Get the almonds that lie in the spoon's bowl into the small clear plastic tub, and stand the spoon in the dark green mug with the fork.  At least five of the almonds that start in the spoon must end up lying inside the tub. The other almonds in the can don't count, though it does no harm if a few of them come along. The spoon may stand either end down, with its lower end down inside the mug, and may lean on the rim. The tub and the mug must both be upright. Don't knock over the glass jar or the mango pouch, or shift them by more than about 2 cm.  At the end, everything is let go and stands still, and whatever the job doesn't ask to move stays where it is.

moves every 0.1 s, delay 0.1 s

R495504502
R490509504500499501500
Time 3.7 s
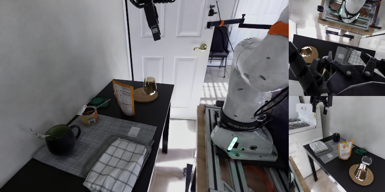C533 R509530385526596495489498401088e602463349

R475521510501496503500
R462533516501494505500
R449546522501492506500
R441554527501490507500
R436559530501489507500
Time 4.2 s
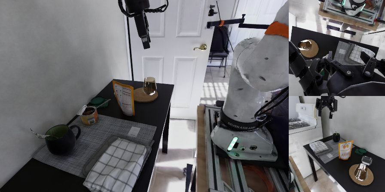C533 R498539389520598497494498400088e595461351

R434560531501489507500
R433559531501489507500
R432558532501489507500
R431555532500488507500
R429554532500488508500
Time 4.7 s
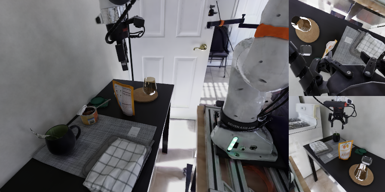C533 R474562399510599500506500400088e575460358

R432550529499490507500
R436547526498491507500
R449535520498493505500
R461525516499494504500
R475512510499496503500
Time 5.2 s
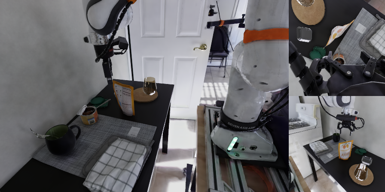C533 R454580408503600501517500401088e554464365

R484502506499498503500
R491497504499499503500
R494496503
R495497503
R496497502
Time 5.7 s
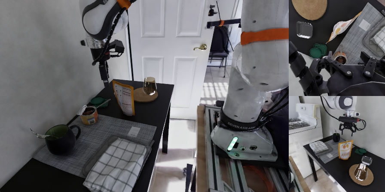C533 R449583409501600501519501402088e549466367

R497498502
R498499501
hold
hold
hold
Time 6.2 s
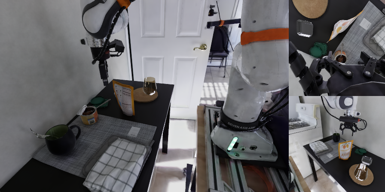C533 R449582410500600500519500402088e549466367

hold
R500505498500499498460
R499510497501499497460
R498524494501499494460
R497536492502499491460
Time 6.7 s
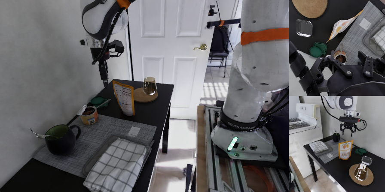C533 R448583409500600500520500402071e547467367

R495550494503499489469
R494559498504499488479
R493562505504500490489
R492561511504501493500
R493548513504502496500
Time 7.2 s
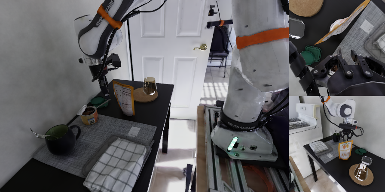C533 R448601406511599500523497403036e537473369

R495535513504502498500
R496518511504502498500
R498506509503502499500
R499500507503502499500
R500499506503502499500
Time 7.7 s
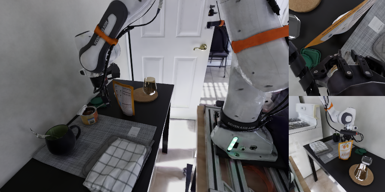C533 R446613408513599501524498403036e529479371

R501499505503502499500
R502500505503502499500
R502500504
R502501502
R501501500
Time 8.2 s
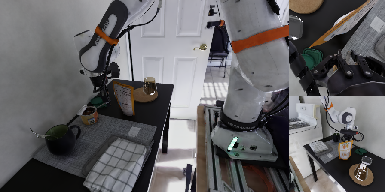C533 R446612410513599503522500403036e529479371

hold
R500501498
R500501498
hold
hold
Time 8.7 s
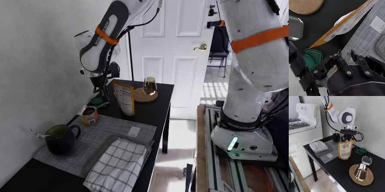C533 R446612410513599504522501402036e529479371

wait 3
R501500496500504500500
R502500492500508500500
R502500493500507500464
R502499494499505500464
R502499495499502500466
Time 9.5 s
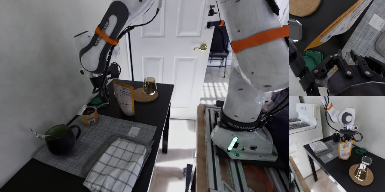C533 R446613409513599503517501401029e529479371

R502499495499501500476
R503499495499501499485
R503499495499501499486
R503499495499501500486
R502499496
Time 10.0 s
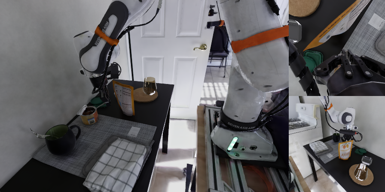C533 R446613409514599503516501401014e529479371

R502499496
R502499496
R502499497
R502493498500500496490
R501486499501500492490
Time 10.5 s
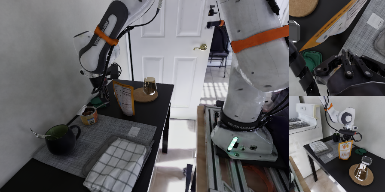C533 R446613407514599502515500401014e529479371

R502481501502500490490
R501478505503500490490
R503479508504499492490
R505480511504499494490
R509481513504499497490
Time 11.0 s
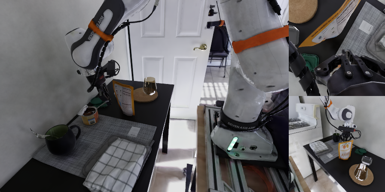C533 R449608404525597501514497401014e529479369

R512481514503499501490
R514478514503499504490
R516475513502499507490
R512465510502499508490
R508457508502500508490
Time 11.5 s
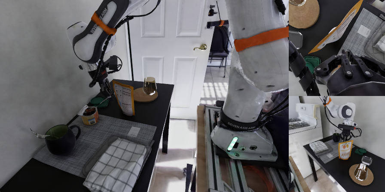C533 R453602405524597501513498401011e533475369

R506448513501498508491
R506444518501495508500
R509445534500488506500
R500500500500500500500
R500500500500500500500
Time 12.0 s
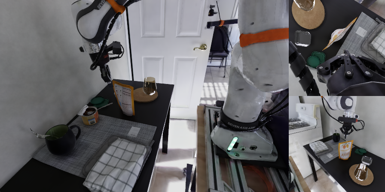C533 R454585409516599502515499401000e544468367

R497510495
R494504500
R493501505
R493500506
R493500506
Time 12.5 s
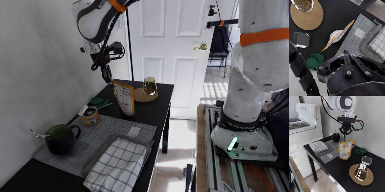C533 R456586406517598501515498401000e545468367

R488503505501501503540
R483506504501501504540
R469515501501503507540
R457524497500504509540
R449530495500504511540
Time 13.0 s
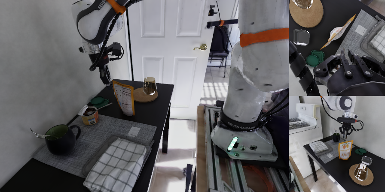C533 R451587406513599501514500401025e543469367

R444533495500505512540
R453528497500504510540
R462521500500503507540
R474512502500502504532
R482505504501501503523
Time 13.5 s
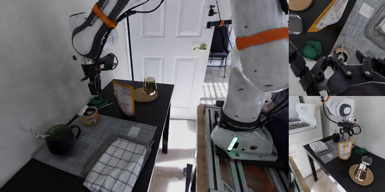C533 R438597403501600500509500400069e536473368

R487501504501501502514
R490500503501500502505
R492501503
R492501503
R494502503
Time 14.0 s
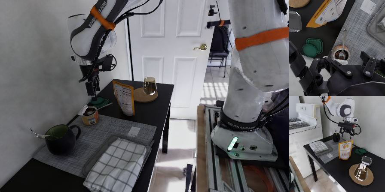C533 R435598403500600501508501400088e534474368

R495502502
R497502502
R499501502
hold
hold
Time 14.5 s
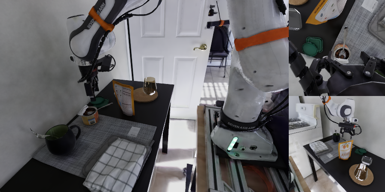C533 R433598404499600501508501400088e533475369

hold
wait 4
R504501499499500499460
R507502499498500498460
R517506499496501495460
R526509497494501492464
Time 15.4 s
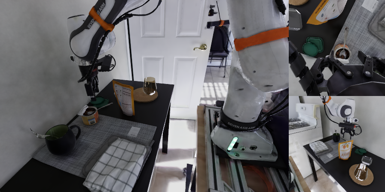C533 R434598404499600501508501400071e533475369

R535514495492502489474
R539516493490502488483
R530513492491501491493
R524515493492501493500
R521517492493500494500
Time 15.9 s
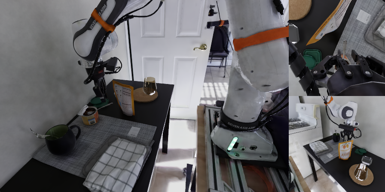C533 R444603405511599494504494400040e533476371

R516514492494500495500
R513515493495499496500
R510515493495499498500
R508513494496499498500
R507513495496499499500
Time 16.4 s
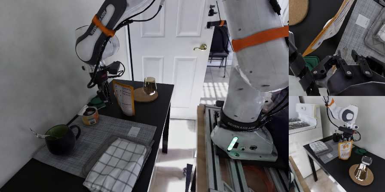C533 R449609404516598491502490400040e531478372

R505512496497499500500
R503511496497499500500
R502511496497499501500
R501509496497499501500
R500509497498499502500
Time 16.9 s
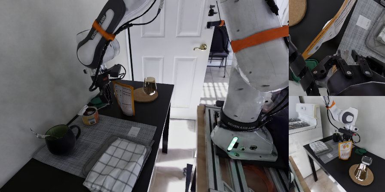C533 R450612404517598490502490401040e529479373

R499509498498499502500
R499507498498499502500
R501505497498499502500
R501503497497499501500
R501502496497499501500
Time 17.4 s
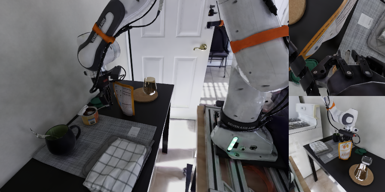C533 R449614404517598490502490401040e528480373

R501501496497499501500
R501501496
R502501497
R502501498
R502501499
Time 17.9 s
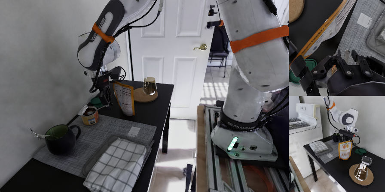C533 R449614403516598488503488401040e528480373

hold
hold
hold
hold
R500500501501500500460
R500500501501500500460
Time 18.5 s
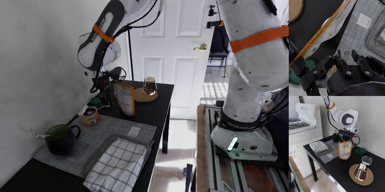C533 R449615403516598488503487401039e528480373

R500500501501500500462
R500500500501500500472
R501499500501500500481
R501499500501500500486
R501499500501500500486
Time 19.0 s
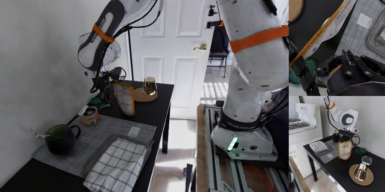C533 R449615403516598488503487401014e528480373

R501499500500500500486
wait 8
R497496502501500499490
R494492504501500497490
R493489505501500495490
R493486506501500493490
R494486507501500491490
R495488507502501490490
R496490507503501489490
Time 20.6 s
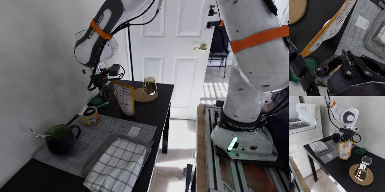C533 R449611404520597488504487401014e528480373

R496492507504500488490
R497492506506500488490
R497492506507499489490
R499492505508499489490
R501492505509498489490
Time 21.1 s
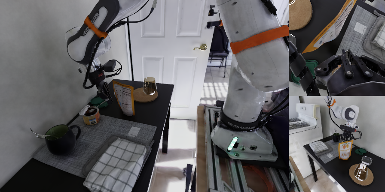C533 R450606404531595493505491401014e526481372

R503492504509498490490
R504492503509498491490
R506491503508499493490
R508489503507499495490
R509487504505500497490
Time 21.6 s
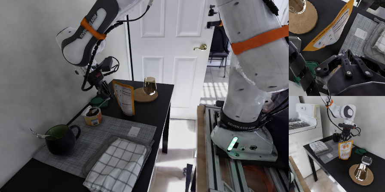C533 R453604403539592502509498400014e526481369

R512484503504501499490
R513481503503502501490
R514480503502502502490
R512479502501502504490
R510480502501502506490
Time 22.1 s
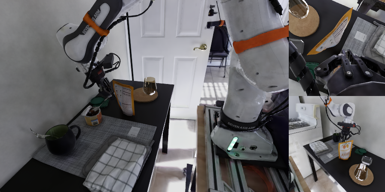C533 R455599404538592504509500400014e529478368

R507484502500502506490
R505487502499502506490
R503492502499502505490
R501496501499501503490
hold
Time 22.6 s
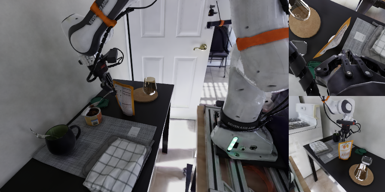C533 R457594405533594504508501400014e535474367

hold
hold
hold
hold
hold
hold
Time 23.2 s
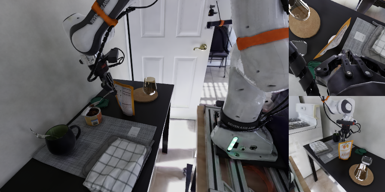C533 R458594405532595503507501400014e536473367

hold
hold
hold
hold
hold
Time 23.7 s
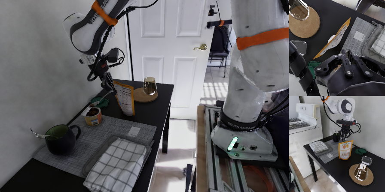C533 R457594404531595503507500400014e536473367

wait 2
R499496500
R499492499500501501490
R498481500500501502490
R498471500500501503490
R500460511499497504490
R503452522499493504490
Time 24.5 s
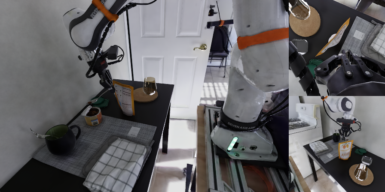C533 R456590405528596503507501400014e538472367

R506458534499488503490
R508467542499486501490
R509478545500484499490
R509488548501483498490
R509494550502483497490
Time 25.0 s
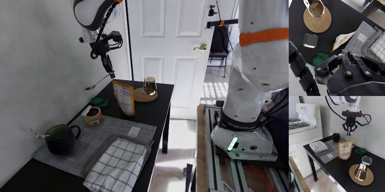C533 R457576417521598504522499403014e545468368

R507498550503483497490
R506503552503484497490
R505509554503484497490
R505514555503485498490
R506519555503487498490
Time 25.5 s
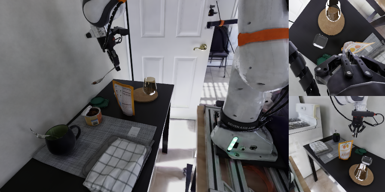C533 R461574433520598508541499409014e546469372

R507522554503488498490
R507523553503489497490
R508525552503490497490
R509527550503490497490
R510528550503491497490
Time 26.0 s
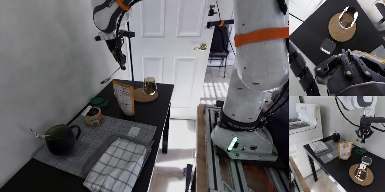C533 R466581450519598510553499415014e543471377

R511530548503492498490
R512531548503493498490
R513532547503493497490
R513532546503494497490
R513533545503494497490
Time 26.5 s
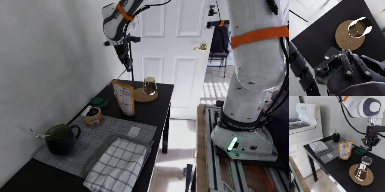C533 R472591465517598512560500420014e540475384

R513533545503494497490
R513533544502494498490
R512531541502495498490
R509528537502495498490
R506524531502496498490
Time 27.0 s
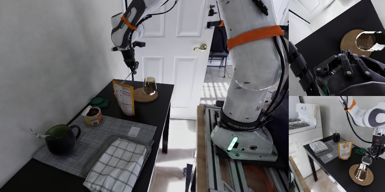C533 R478601479517598514564500423014e538481390

R502518523502497498490
R500516519502497498490
R500514517501497498490
R500513517501497498490
R501513516501498498490
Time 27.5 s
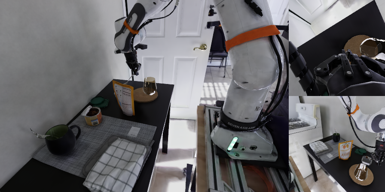C533 R481605485517597515566500425014e536484394

R501513516
R500513515
R500514514501498499490
R499513513
R498511510
